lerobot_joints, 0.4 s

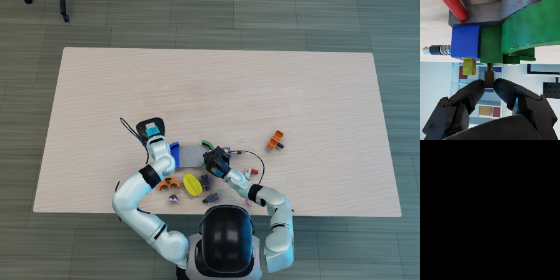R joints -60 -20 88 32 -92 37 -12, 358 18 99, 87 -14 -47, 13 99 -4, 11, tips -10 73 124, -8 91 122, -47 42 56. L joints -111 72 -94 -10 -16 71 -15, 354 231 261, 1 1 -100, 98 18 1, 0, tips 8 78 122, 8 84 125, 46 40 54. Camera 59 57 1200, 30 0 -95, 3 -100 1
{"right_j1.pos": -59.7, "right_j2.pos": -20.4, "right_j3.pos": 88.3, "right_j4.pos": 31.8, "right_j5.pos": -91.6, "right_j6.pos": 37.0, "right_j7.pos": -11.9, "right_grip.pos": 12, "right_thumb_x.pos": -9.8, "right_thumb_y.pos": 72.8, "right_thumb_z.pos": 124.1, "right_index_x.pos": -8.5, "right_index_y.pos": 91.2, "right_index_z.pos": 121.7, "right_middle_x.pos": -46.9, "right_middle_y.pos": 42.3, "right_middle_z.pos": 55.6, "left_j1.pos": -111.5, "left_j2.pos": 72.3, "left_j3.pos": -94.5, "left_j4.pos": -10.4, "left_j5.pos": -15.6, "left_j6.pos": 70.8, "left_j7.pos": -15.4, "left_grip.pos": 0, "left_thumb_x.pos": 8.0, "left_thumb_y.pos": 77.7, "left_thumb_z.pos": 121.8, "left_index_x.pos": 7.8, "left_index_y.pos": 84.3, "left_index_z.pos": 125.0, "left_middle_x.pos": 45.8, "left_middle_y.pos": 39.6, "left_middle_z.pos": 54.1}

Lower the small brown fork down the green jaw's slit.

{"right_j1.pos": -58.9, "right_j2.pos": -20.5, "right_j3.pos": 88.3, "right_j4.pos": 35.4, "right_j5.pos": -90.4, "right_j6.pos": 35.3, "right_j7.pos": -20.3, "right_grip.pos": 0, "right_thumb_x.pos": -9.8, "right_thumb_y.pos": 73.0, "right_thumb_z.pos": 124.0, "right_index_x.pos": -8.7, "right_index_y.pos": 92.0, "right_index_z.pos": 122.0, "right_middle_x.pos": -46.9, "right_middle_y.pos": 42.3, "right_middle_z.pos": 55.6, "left_j1.pos": -111.5, "left_j2.pos": 72.3, "left_j3.pos": -94.5, "left_j4.pos": -10.4, "left_j5.pos": -15.6, "left_j6.pos": 70.8, "left_j7.pos": -15.4, "left_grip.pos": 0, "left_thumb_x.pos": 7.9, "left_thumb_y.pos": 77.9, "left_thumb_z.pos": 121.6, "left_index_x.pos": 7.8, "left_index_y.pos": 84.5, "left_index_z.pos": 125.1, "left_middle_x.pos": 45.8, "left_middle_y.pos": 39.6, "left_middle_z.pos": 54.1}
